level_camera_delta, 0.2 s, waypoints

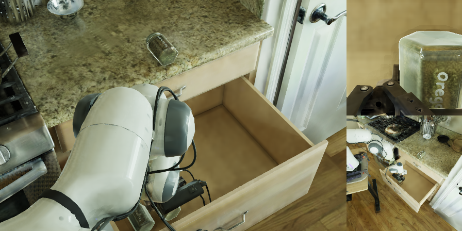R -24 1246 730, 2 100 -1, -85 1 -53, 66. Camera 852, 0 74 67, 100 0 0

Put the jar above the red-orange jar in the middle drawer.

R498518502501503502460
